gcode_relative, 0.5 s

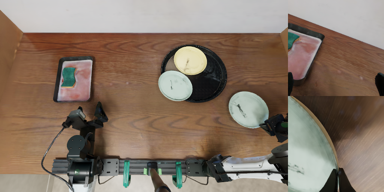R 184 -514 56, 28 12 -95, -83 -46 -31, 3. L 241 266 160, 99 9 -14, 13 -94 31, 92. Camera 63 35 789, 34 1 -94, 1 -100 0

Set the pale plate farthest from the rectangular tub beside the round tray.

T1 G91 G1 X0.8 Y-1.9 Z-7.0 A-0.2 B0.0 C-0.2 S0.0
